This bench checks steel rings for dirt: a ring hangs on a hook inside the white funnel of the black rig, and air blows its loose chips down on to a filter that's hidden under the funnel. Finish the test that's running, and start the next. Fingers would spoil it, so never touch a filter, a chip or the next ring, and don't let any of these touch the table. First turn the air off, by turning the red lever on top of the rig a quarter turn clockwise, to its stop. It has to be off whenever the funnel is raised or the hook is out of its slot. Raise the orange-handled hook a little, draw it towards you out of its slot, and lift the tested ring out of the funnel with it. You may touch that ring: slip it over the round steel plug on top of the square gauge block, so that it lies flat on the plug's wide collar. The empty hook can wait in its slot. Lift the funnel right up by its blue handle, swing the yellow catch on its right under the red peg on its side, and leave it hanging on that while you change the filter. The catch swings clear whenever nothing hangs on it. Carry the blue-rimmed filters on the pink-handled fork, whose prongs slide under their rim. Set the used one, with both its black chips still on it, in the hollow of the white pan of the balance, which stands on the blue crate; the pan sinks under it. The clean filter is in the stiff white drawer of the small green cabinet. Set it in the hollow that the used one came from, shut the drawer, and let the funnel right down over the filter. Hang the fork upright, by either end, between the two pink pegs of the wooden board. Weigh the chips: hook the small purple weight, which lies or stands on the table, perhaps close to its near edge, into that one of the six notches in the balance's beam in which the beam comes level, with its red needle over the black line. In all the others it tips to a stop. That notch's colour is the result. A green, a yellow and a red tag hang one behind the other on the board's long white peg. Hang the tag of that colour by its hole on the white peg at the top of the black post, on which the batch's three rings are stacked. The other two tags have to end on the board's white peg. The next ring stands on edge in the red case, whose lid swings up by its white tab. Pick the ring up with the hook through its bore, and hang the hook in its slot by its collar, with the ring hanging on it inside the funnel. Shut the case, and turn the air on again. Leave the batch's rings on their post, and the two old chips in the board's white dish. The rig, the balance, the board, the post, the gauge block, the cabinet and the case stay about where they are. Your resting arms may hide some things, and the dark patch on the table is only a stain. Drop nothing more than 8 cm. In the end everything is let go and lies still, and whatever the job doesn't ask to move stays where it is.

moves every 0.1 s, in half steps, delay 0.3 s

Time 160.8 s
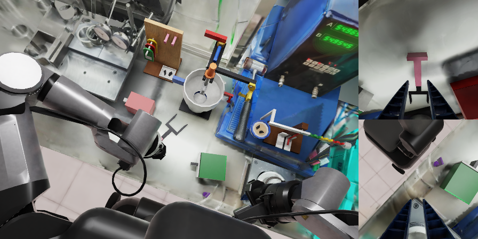C575 R560690235473596487456500590023e616596199 L492710286510599510429500571034e430609295

R482508517483482521500
R477508517485486520500
R476510515489490514500
R475512514492490511500
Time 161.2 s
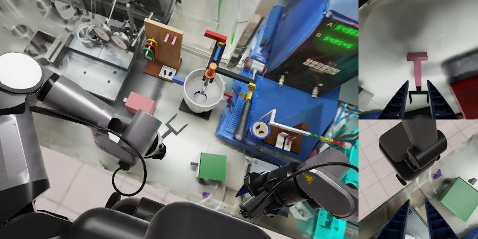C575 R557690238460587471442501582028e615600208 L492710286510599510429500571034e430609295

R474510510492490511500
R476510509493492510500
R486508507496496506500
R487508506497498504500
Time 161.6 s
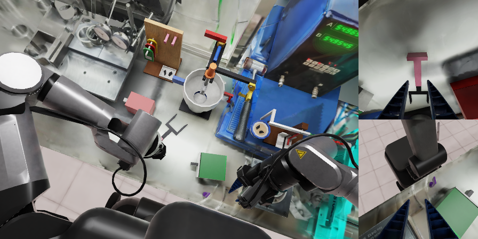C575 R552692241455580461436501577028e613605217 L492710286510599510429500571034e430609295

R484508508495496504500e488502526
R481508507496496506500e485500529
R485508509499496503500
R486506507497496504500
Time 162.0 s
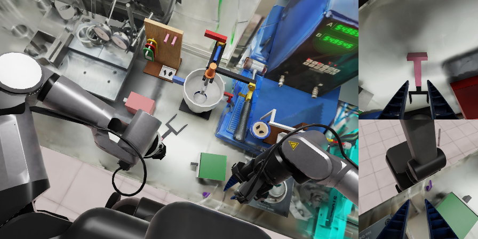C575 R548694242453577457434500575028e611608221 L492710286510599510429500571034e430609295

R486506507
R489506505498498501500
R488506503497498504500
R490506502
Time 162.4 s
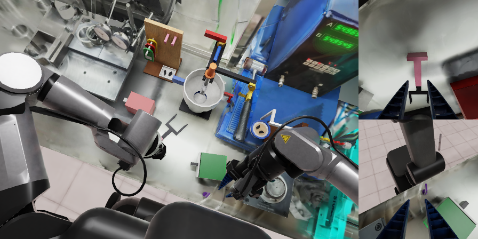C575 R546695243452575455432500573028e608609225 L492710286510599510429500571034e430609295

R491506504e492496515
R491504504498498501500e490494516
R495504504
R495504503499498503500
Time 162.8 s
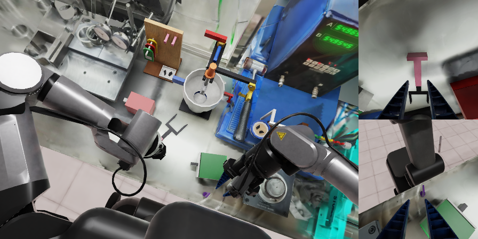C575 R544696244451574454431500573028e607610228 L492710286510599510429500571034e430609295

R495504503
R493504503
R492502502498498501500
R493502503
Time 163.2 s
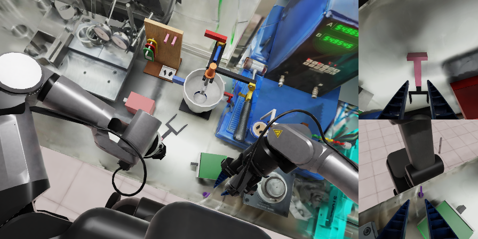C575 R542696245451573453430500572028e606610230 L492710286510599510429500571034e430609295

R493504503499498503500
R493504503
R494504501
R492502502498500501500
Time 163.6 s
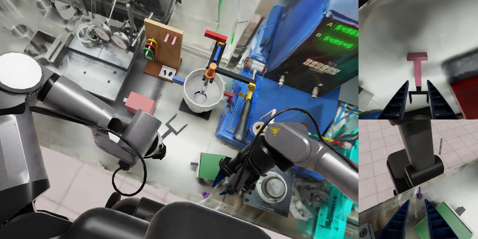C575 R541696245451572452430500571028e605611231 L492710286510599510429500571034e430609295

R493504503496500502500e491498513
R496502502
hold
hold
